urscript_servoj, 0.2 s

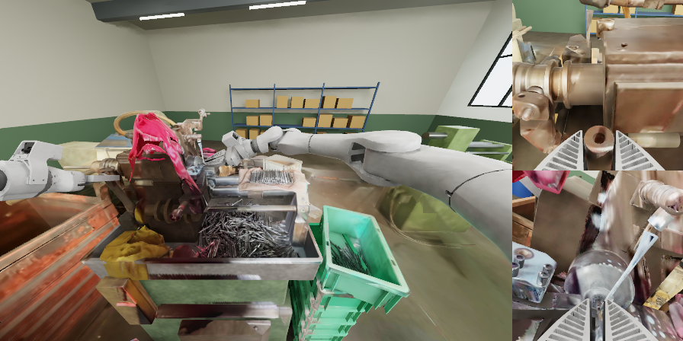R joints 43 -16 -100 -59 63 5 38, 671 255 92, 17 91 -38, 91 0 42, 12. L joints 103 63 -81 -112 -79 56 -9, 523 575 95, 88 0 -47, 0 -100 0, 30. Base. Camera 57 24 359, 89 1 -45, 1 -100 0
servoj([0.7529, -0.2769, -1.7509, -1.0323, 1.0960, 0.0911, 0.6680]) # right
rq_move(229) # right
servoj([1.8029, 1.0917, -1.4098, -1.9594, -1.3703, 0.9763, -0.1554]) # left
rq_move(192) # left
set_base([0.000, 0.000, 0.0000])

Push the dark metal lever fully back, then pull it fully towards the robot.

rq_move(228) # right
servoj([1.8032, 1.1144, -1.4160, -1.9400, -1.3751, 0.9954, -0.1552]) # left
rq_move(255) # left
set_base([0.000, 0.000, -0.0001])
